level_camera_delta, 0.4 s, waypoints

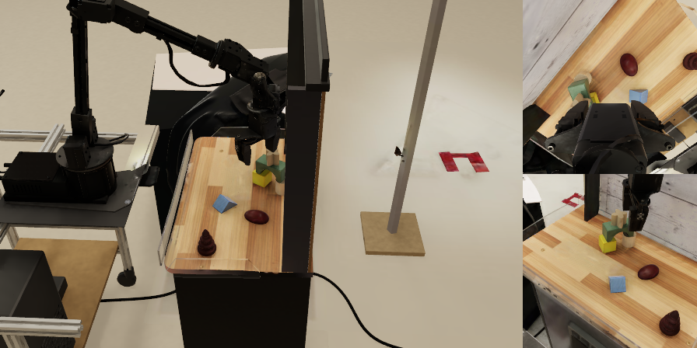R -6 597 815, 0 100 1, -76 0 -65, 56. Camera 712, 0 62 78, 100 0 0

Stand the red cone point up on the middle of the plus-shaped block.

R413538364499556500501
